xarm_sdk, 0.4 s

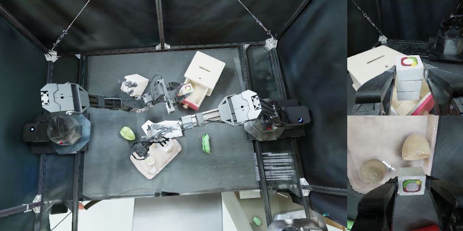R -59 38 51, 0 3 -100, 77 64 2, 36. L 128 -96 165, 27 -96 0, -96 -27 1, 37. Camera -197 -21 1030, 24 -1 -97, -7 -100 0
right.set_servo_cartesian([-59.0, 37.5, 50.9, 178.9, -1.1, 130.1])
right.set_gripper_position(496)
left.set_servo_cartesian([127.6, -95.8, 165.4, 98.3, -89.5, 7.5])
left.set_gripper_position(504)

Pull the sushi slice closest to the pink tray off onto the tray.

right.set_servo_cartesian([-58.3, 31.0, 19.0, 180.3, 0.4, 130.3])
right.set_gripper_position(272)
left.set_servo_cartesian([127.6, -95.9, 165.6, 94.1, -89.5, 11.7])
left.set_gripper_position(274)
